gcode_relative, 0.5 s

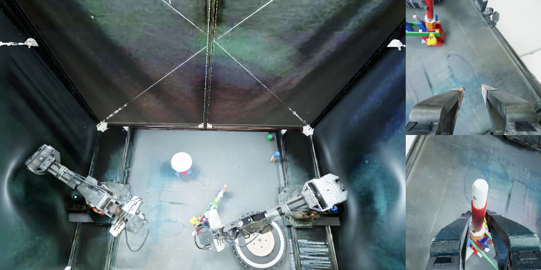R -133 28 167, 0 75 -67, 94 23 26, 17. L -120 252 223, -27 -47 -84, -86 52 -1, 22. Camera -213 27 1238, 44 -1 -90, 1 -100 2

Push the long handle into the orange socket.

T1 G91 G1 X3.5 Y-2.7 Z-10.7 A0.0 B0.0 C0.0 S0.0
T2 G91 G1 X0.0 Y0.0 Z0.0 A0.0 B0.0 C0.0 S22.7
